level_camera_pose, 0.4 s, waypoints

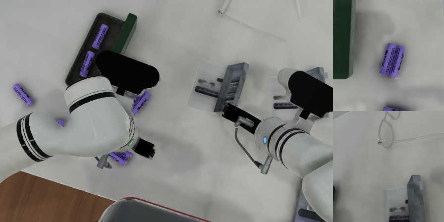R 119 956 226, -31 83 47, 84 47 -27, 9. L -62 961 163, 6 100 3, 93 -5 -38, 49. Camera 1017, 0 97 23, 100 0 0
R530739306469583547584547473009 L484740291506600503593495462049

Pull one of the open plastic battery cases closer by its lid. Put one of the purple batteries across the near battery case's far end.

R528740293467583544585547476003 L501737299512599507597490480039
